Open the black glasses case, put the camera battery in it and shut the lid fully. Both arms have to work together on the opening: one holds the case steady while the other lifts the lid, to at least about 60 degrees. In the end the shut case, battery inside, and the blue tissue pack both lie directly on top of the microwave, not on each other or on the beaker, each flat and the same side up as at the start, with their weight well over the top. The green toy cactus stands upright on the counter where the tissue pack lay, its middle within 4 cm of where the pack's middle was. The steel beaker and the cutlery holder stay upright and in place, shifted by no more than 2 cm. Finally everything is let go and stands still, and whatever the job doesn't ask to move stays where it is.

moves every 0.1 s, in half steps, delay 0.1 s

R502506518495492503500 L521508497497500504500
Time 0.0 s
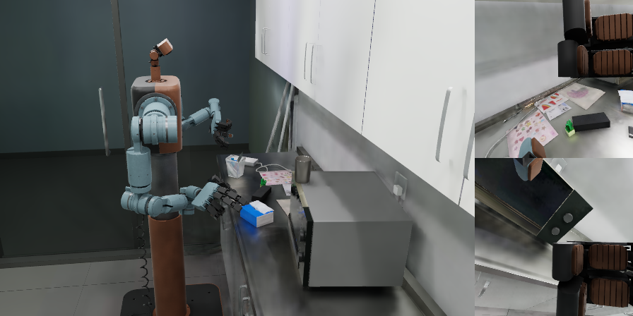C519 R499669610578561510486501599145e421667604 L492669820593534514515499401146e425655840

R507508535491482505500 L543516496495500509500
R511520568484466512500 L573526484490500517500
R515530599475452519500e477496491 L599534471485500524500e590442504
R518534607473446519500e484496486 L604538466482496526500e600432493
R517538611473446521500 L604548466484490528500
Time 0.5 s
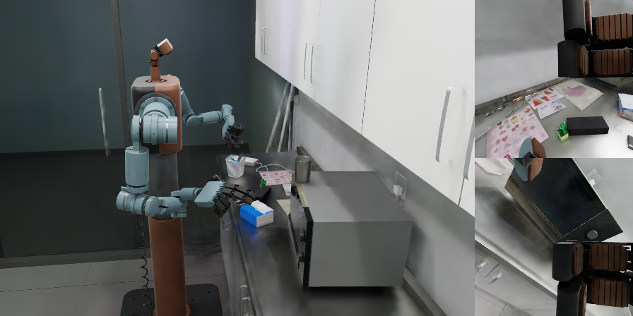C519 R502678635558577525446514583144e420666601 L515679814584553510519488402147e443643838

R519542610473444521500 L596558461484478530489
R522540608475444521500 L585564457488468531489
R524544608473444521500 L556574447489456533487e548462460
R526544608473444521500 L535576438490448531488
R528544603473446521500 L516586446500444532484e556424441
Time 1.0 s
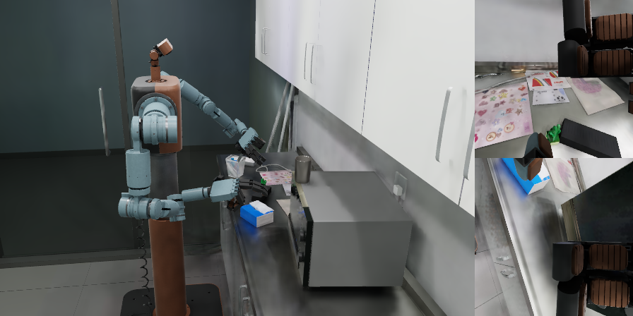C519 R507690663528592526411514544144e427666596 L531698803561574527553487416119e462627829

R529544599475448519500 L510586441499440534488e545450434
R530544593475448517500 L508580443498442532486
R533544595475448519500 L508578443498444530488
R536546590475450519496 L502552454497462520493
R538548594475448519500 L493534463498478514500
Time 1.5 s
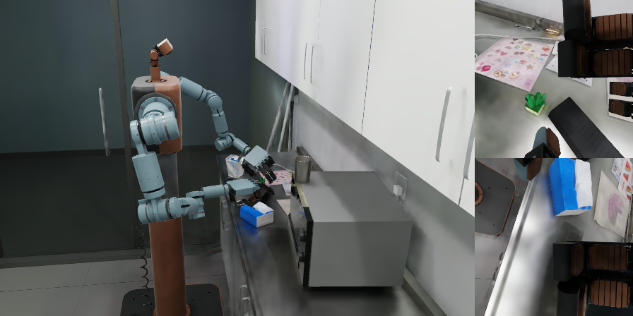C519 R513705689498600508400498493140e446663596 L534718789519586548589506454092e470619815

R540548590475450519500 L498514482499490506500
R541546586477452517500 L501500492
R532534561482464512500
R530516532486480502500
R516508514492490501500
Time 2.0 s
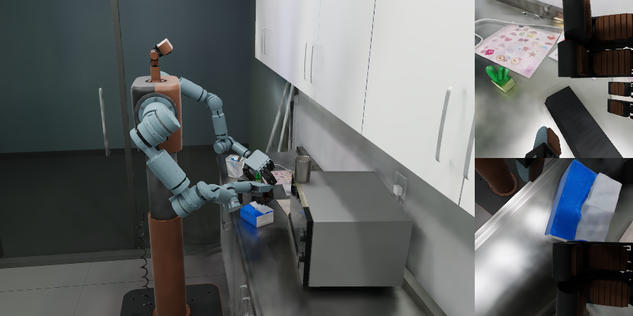C519 R520717709483598486412479458138e468655608 L533720788513587548591509459090e471620812

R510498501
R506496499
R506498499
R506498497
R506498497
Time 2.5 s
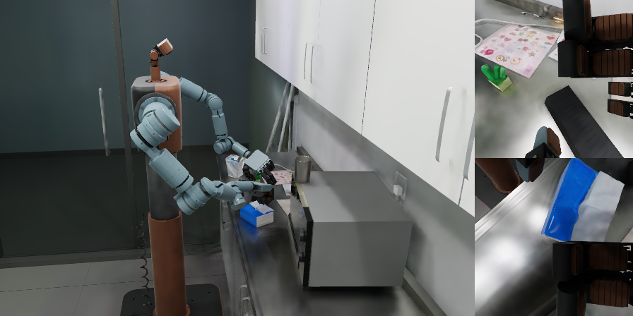C519 R520717709483597485412478458138e471653610 L533720788513586548591509459090e470620812

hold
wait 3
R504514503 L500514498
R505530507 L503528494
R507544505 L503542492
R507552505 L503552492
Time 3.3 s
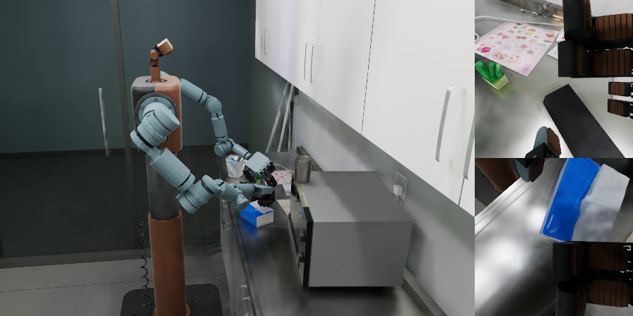C519 R521725710482597486412478458138e473651615 L535727787514587548591508459090e468627811

R506546503 L499548496
R502536500 L496538499
R509520505500498498461 L505522497502500500469
R519508511500498498461 L511512493502500500469
R515504510498498498478 L509508493500500500479
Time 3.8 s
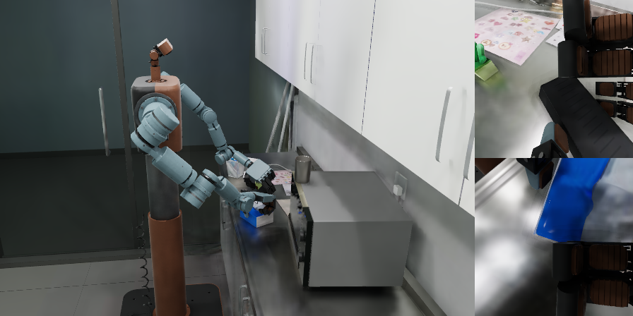C519 R523731711482598487412478458097e473649624 L536733786514586549591509459056e462638808

R509504505498498498481 L507508495500500500480
R506502503500500500493 L504504499500500500492
R502500500498500500495 L500502500500500500493
R500478500 L498484500500500500493
R500456500 L498466500
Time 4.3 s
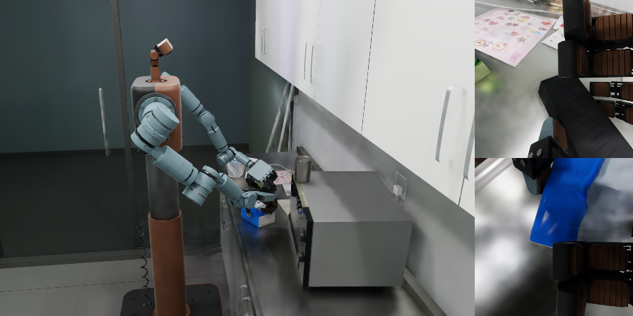C519 R523730713485597484413479456090e473648626 L536733784514586549591509458051e462638807

R502446500504502501507 L502456500500500500504
R500446502 L504456501
R498470500 L502474500
R498492500 L502492500
L500500500500500500490
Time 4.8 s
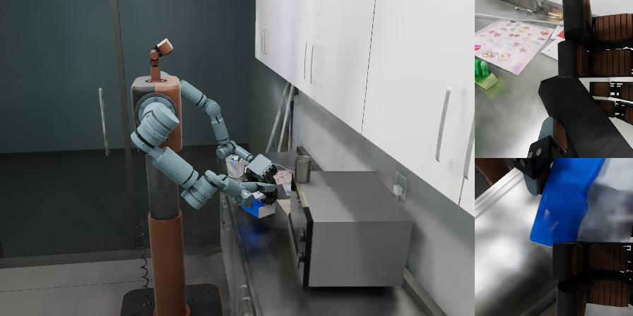C519 R524720713485598486412480457090e475649617 L537725784514586549590509458051e468627809

L500500500500500500504
hold
R498480498504502499500
R497462494509504495500 L500500500500500500490
R492428487517508494500 L495500479
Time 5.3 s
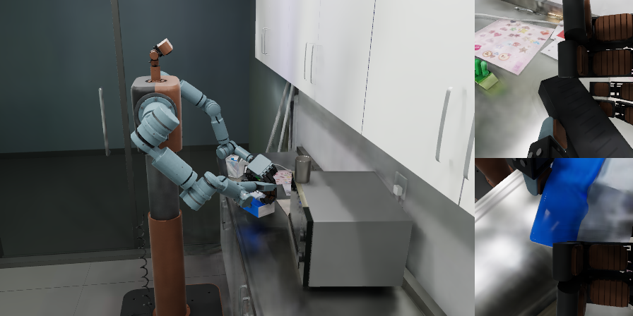C519 R524714712488599490411485457090e471652611 L536725784514586549591509459051e469626806

R489396478521512491500 L491500460500498500504
R487382474523514493500 L481500419498494502500
R487378474519514496500 L471500387498490502500
R492374473514514500500 L468500368498490502500
R492374473512514504500 L466500364498492502500
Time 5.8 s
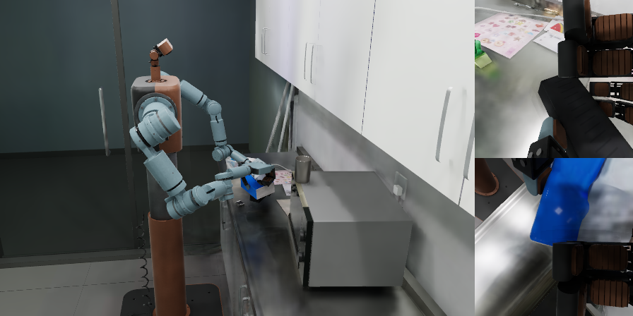C519 R522685706495600504406496466090e465657601 L532726763511586550593509465051e469625796

R496374473507514505500 L466500364498492500500
R500374472505514505500 L464502366498490500500
R508376469501512504500 L464504368498490502500
R515376466499514504500 L466504368498492502500
R524374461497516504500 L471522399498494502500
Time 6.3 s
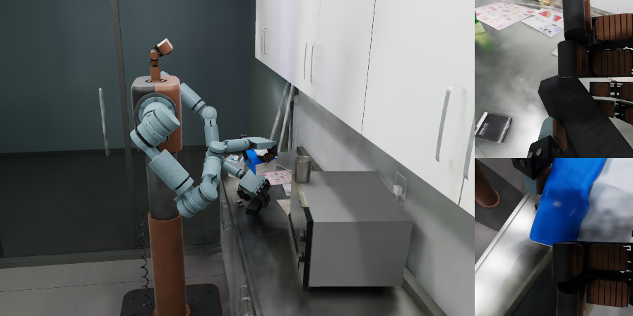C519 R525652695491599506402493481089e475648599 L523726729507585551596509473051e463629776

R530376458497516506500 L479540431498496502500e441562458
R547384452497516506500 L488538468e453554477
R558392447495516505500 L491534495
R577412440493518505500 L494514501500500500525
R591430438495520505500e528452514 L488500502500500500525
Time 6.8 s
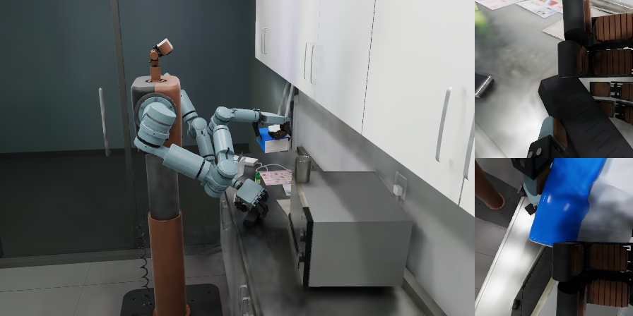C519 R539625682486599502401486497089e490631603 L520733719506586550596509475053e454638768

R602458435495518505500e514476512 L487494504500500500535
R605482440495516505500 L487494506500500500524
R612500437495516505500 L492498515491498507515
R616508437495514503500 L498500526482496512507
R611520439495514503500e504494513 L503498553467492518517
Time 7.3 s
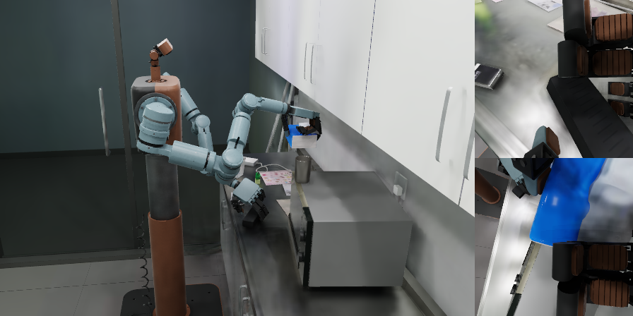C519 R568620665481598499403482513090e495623604 L517733722500590544596512475092e458636775

R611526439495514503500e503504539 L498500570452490528515
R600544451499512504500 L503502579456490526517e530502603
R591556454502512502500 L502504573461492523512e512512590
R570566461498508502500 L487504549476494515507
R550572475499506504500 L476504531
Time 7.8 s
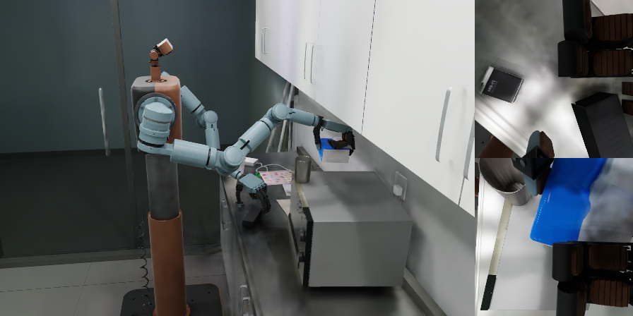C519 R595632649480598499405481524090e495623609 L516733739477597507594524477117e465635794

R537578481 L468500516
R524586485500504500500 L466500512
R511584491 L464500511
R505582497 L464500511
R500556498 L464500511
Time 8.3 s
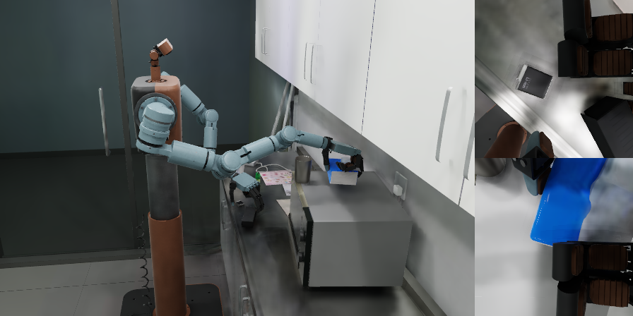C519 R601653646480598501406481527090e493628611 L506733741477597506594524476119e465635799

R498532500 L466500512
R494512501500500500530 L470500512
R488500500500500502530 L470502510
R486494502500500500538 L500498498498502502500
R484496502500500500527 L528496488
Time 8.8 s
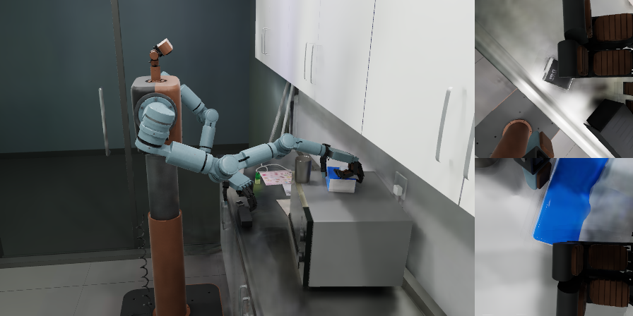C519 R598656648479598500406480526122e491632611 L500733744476597506594525476119e466634801

R488500500500500500512 L541492467503520505500
L541490449505540509500
L536490457503536505506
L529494468504528503506
L514496484504514503500
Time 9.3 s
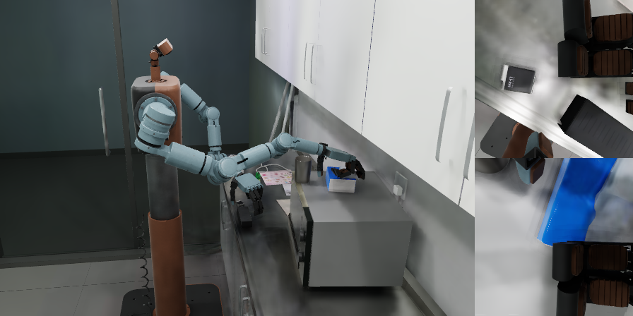C519 R597656648479598500405480526133e490633610 L510731733473595514583531453124e467631797

L506500499
hold
hold
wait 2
R500480500 L496500497500504500500
R500458500 L494500497500508500500
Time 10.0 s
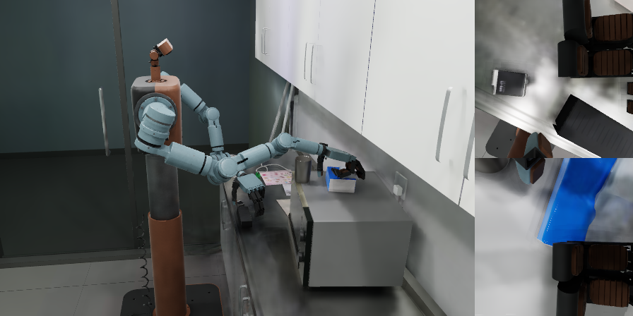C519 R597655648479598500406480526133e491631610 L510731733473595515582531452124e467631795

R502426500 L494500499500510498500
R502402500 L492500499500512498500
R491402509 L492500497500512500500
R477412517 L494500499500510500500
R447448535500498498500
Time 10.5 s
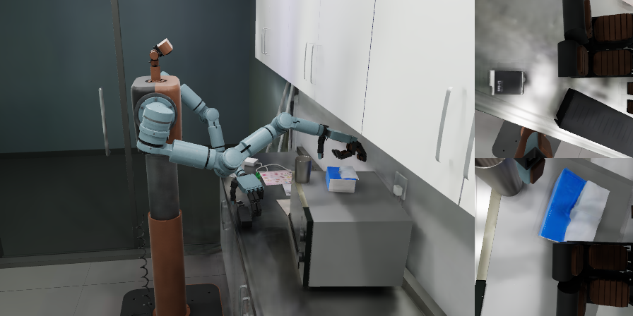C519 R594634648479598499406480527133e494626610 L508731732475595517576531443124e466632795

R420478552502496498500
R403498561
R390502570500496500500
R385506575500494500500
R383506575
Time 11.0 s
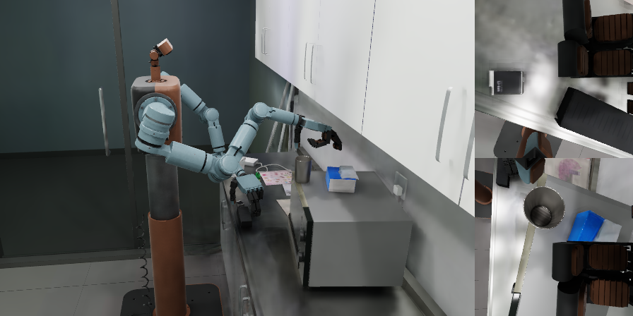C519 R568631664479598500405480525134e489633615 L508731732475595518576531443124e466632795

R383506575502494498500
R383508575502494498500
R385520571500494500500
R385532571
R392552564502494500500e436548538
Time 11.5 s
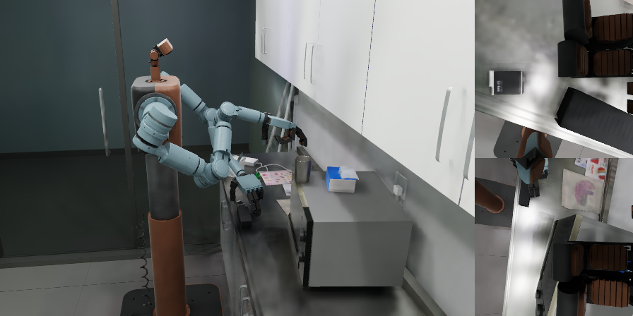C519 R537635683480598500404481522134e478643626 L508731732475595518576531443124e466632795

R399570559502494500500
R413596547502494500500
R427612534502494500500
R449626517498496500505
R465636507498496502505
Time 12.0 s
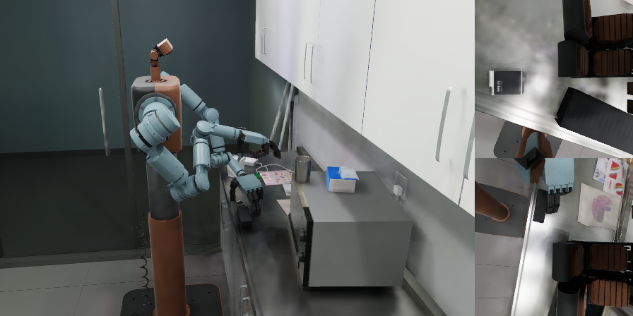C519 R516660696481598502403481515136e461657625 L508731732475595518576531443124e466632795

R481640493498496502500
R491638489
R496642483496496499500
R496640485
R498638484498496500506
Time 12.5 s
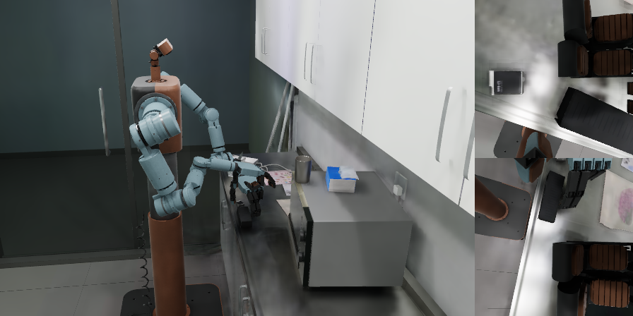C519 R513697694480598503403480513138e451663612 L508731732475595518576531443124e466632795

R496638485498496500506
R497620495
R496600512496498497500
R494566525
R496540528
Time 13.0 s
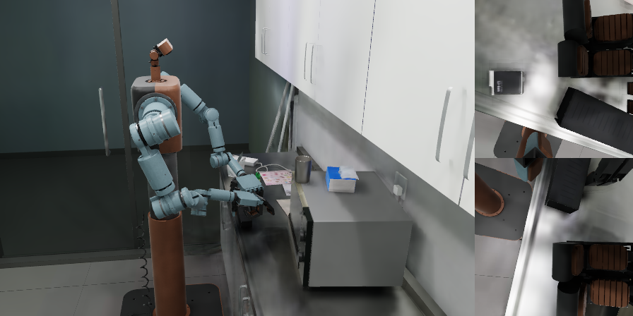C519 R512727695481598502403481512142e450664613 L508731732475595518576531443124e466632795

R497516522
R499502506
hold
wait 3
R505510511
R507520523
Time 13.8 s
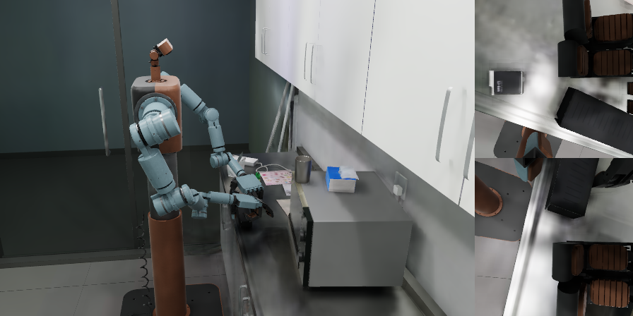C519 R512730698481598502403481511142e450662620 L508731732475595518576531443124e466632795

R512526534
R517530539
R525520526
R531508512
R529504506
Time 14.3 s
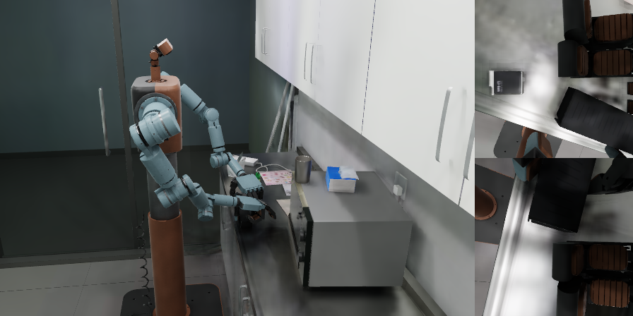C519 R517736706481598503402481511145e450659633 L508731732476595518576530443125e466632795

R526504504
R512490502
R502476498 L500502498
R502470500
R504468501 L498502500
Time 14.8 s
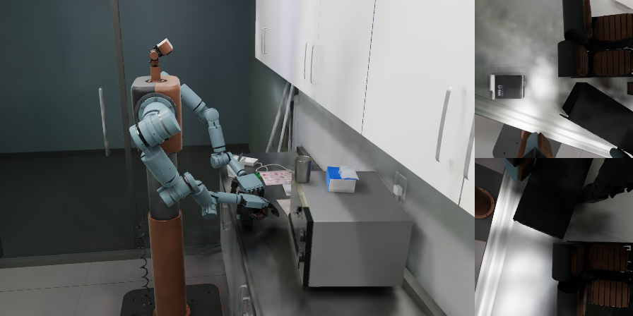C519 R519732707481598501402481510145e452658633 L509731733476595518577530444127e466633795

R506466501 L498502500
R510468501 L498504500
R514472500
R514474500
R494478497
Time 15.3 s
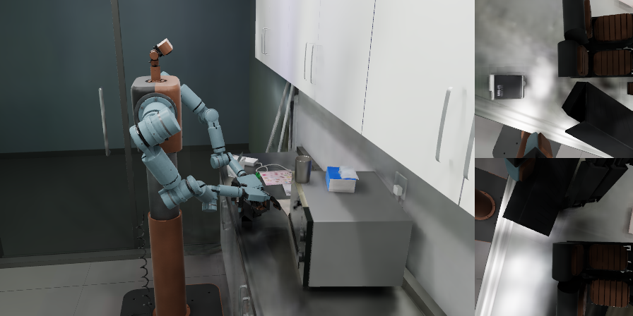C519 R521724707481598502402481510145e453659629 L509731733476595518577530444127e466633795

R474482498
R458494500488502484500
R449502501476506468500
R465524503486504482500
R481544505
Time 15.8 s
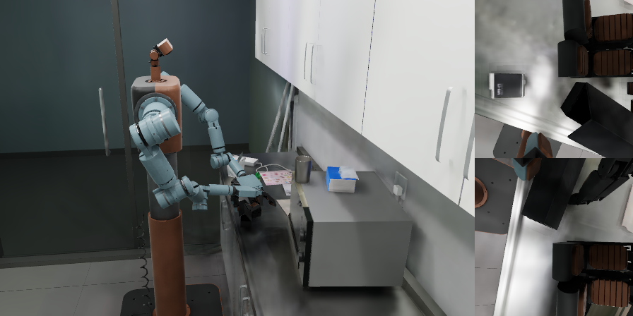C519 R513723707495600493401496514145e448660632 L508731733475595518577530443125e466633795

R504530501
R518512500
R520496503
R516490502
R516480502
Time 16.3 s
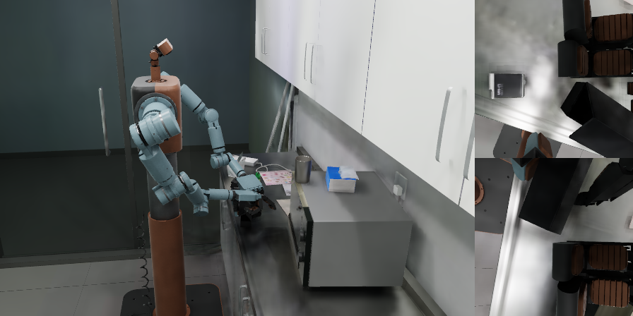C519 R516727707495600492401497514145e447658636 L508731733475595518577530443126e466633795

R514474502 L500502500
R518474502
R520474503
R516482500
R512490502 L500502500
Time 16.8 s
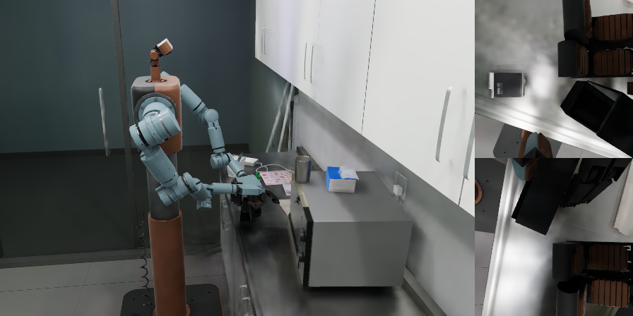C519 R520720708495600492401496514145e451658634 L508732733475595518577530443125e466633795

R506496501
hold
hold
hold
R492500499 L509496505502496502494
R486500500 L519492511504490503494
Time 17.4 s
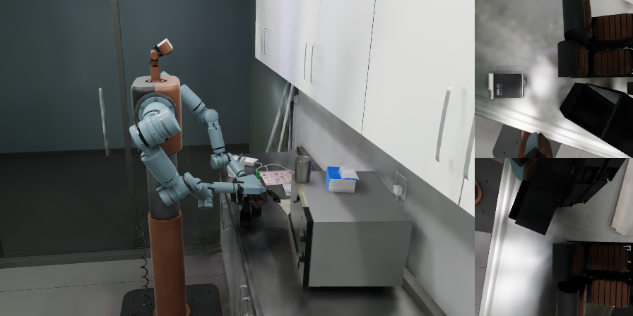C519 R520720708495600492401497514145e451658634 L508732733474595518577532444123e466632796

R484502500 L511488538502480500490
R482500502 L500488563498472500492
R488500500 L485492548498478502500
L473496521500490502500
L470498510
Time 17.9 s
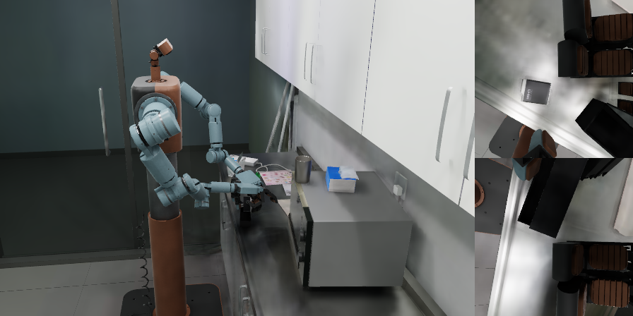C519 R517720708495600492401496514145e450659633 L506730742471595514585532458109e469628802

L475500507
L495498509495492491508
R500500498 L513496512490486483508
R499498494500502500500 L526492500485476474517
R497498490 L536486489480466467514
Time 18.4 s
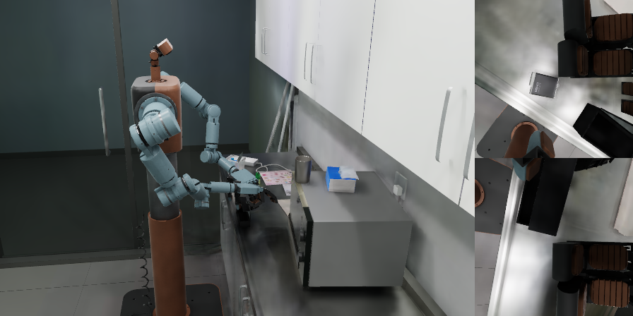C519 R517720707495600492401496514145e450659632 L507728744483598506592518466123e466633802

R498500488500504500500 L535484479478462467517
R500500486 L534482472478462467512
R501498490 L524494473485474478509
R505500493500502500500 L513510480491486489505
R506500497 L507516481497494495500
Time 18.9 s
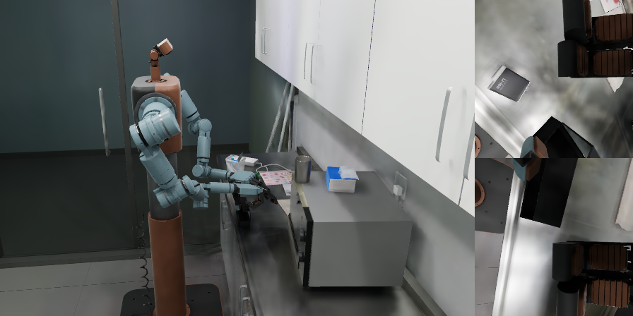C519 R517719705495600491401497517145e450660631 L516726739509599489599490492142e455648794

R504500501 L502520482
R516496502500498500500 L501512490
R530494504500496500500 L500506500
R540492505500492500500 L500502502
R542492506500490500500
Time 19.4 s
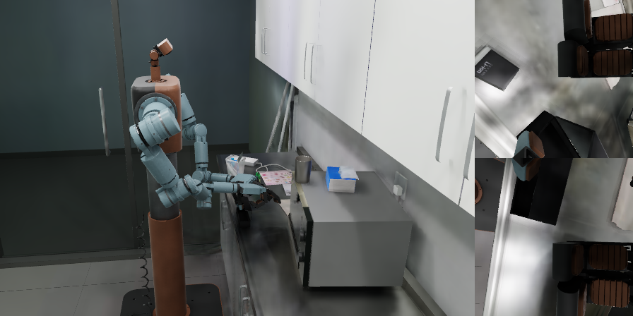C519 R523719706495600492401496513145e453658631 L516727735510599487599489493142e450651789

R546494504500490498500
R548496506500490498500
R541502508498490500500
R537506509498488500500
R529504512498486498500
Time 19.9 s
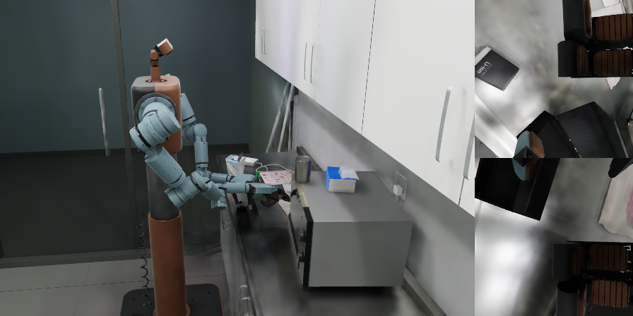C519 R534719707495600492400496504145e461655631 L516727735510599487599489493142e450651789

R525502511498486498500
R519502511500488500500
R518500513498490500500
R511500508498494500500
R504498501
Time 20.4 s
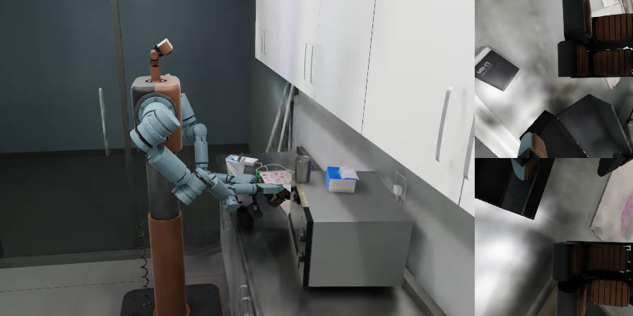C519 R539720710496599490400496494145e465652632 L516727735510599488599489493141e450651789

hold
hold
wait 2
R486486496
R473472494
R451462489 L501484506
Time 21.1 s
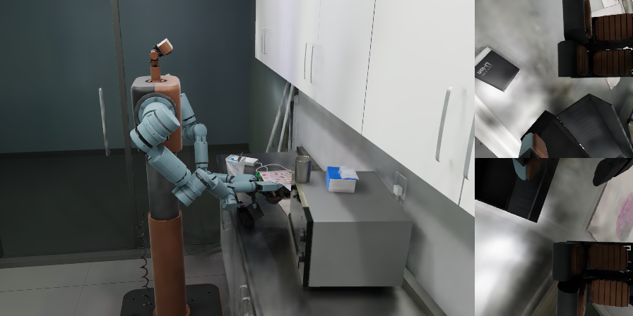C519 R535716711498599489400497492145e464654627 L516727735510599488599489493142e453649791

R439454475 L500466512
R437474445504502503495 L498442532
R443498414502502502495 L500426557
R447510398499500504494 L502426577500500500492
R448514390 L498430589500500500492
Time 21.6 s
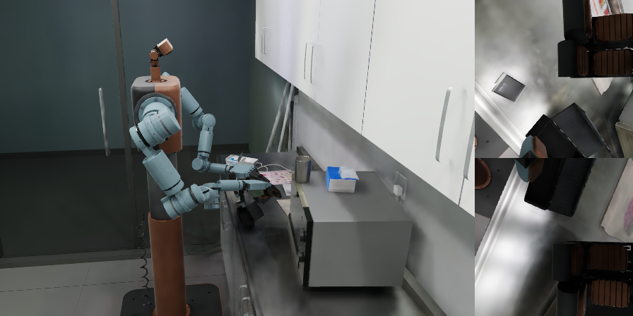C519 R520711694496599490400495493135e459660606 L515713746509599488599490492140e463638802

R463512418 L497446578505504497491
R475508444498502502500 L493460566509510493494
R490504472 L483496538522522489489
R497502494 L476528513532534484491
L467548491537542481487
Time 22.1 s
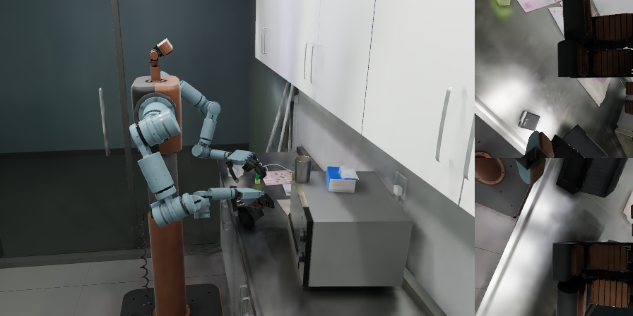C519 R514713681495599489400494494132e454660592 L511708760516599502596485475116e467628813

L466560483541546477489
L464562481541546479488
L464560481541546479491
L476544487528532486494
L485528490517520490500
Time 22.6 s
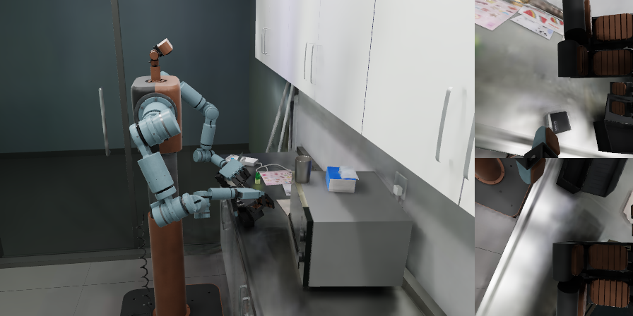C519 R514713681495599489400494494132e454660592 L502724756541588526573486433092e466632807

L493512495509510495500
hold
hold
hold
L507504505505508493489
L514508512512518487489
